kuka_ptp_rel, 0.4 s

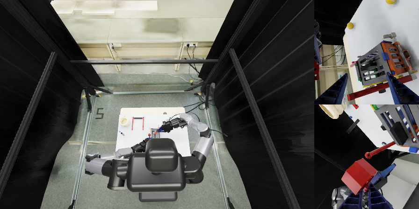R joints -71 -50 99 -69 3 -59 98, 313 -21 233, -21 88 -43, -62 -46 -63, 11. L joints -17 64 -75 -128 -36 25 91, 227 41 177, 44 -71 -56, -59 25 -77, 67. Camera 40 -1 1440, 42 -1 -91, -2 -100 1

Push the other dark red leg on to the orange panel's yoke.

R: PTP_REL {A1 -3.91, A2 -2.84, A3 1.44, A4 -7.24, A5 5.96, A6 6.28, A7 -3.76}
R: GRIP(0.0)
L: PTP_REL {A1 -6.18, A2 -2.14, A3 -5.57, A4 1.81, A5 10.06, A6 2.93, A7 2.95}
L: GRIP(84.9)
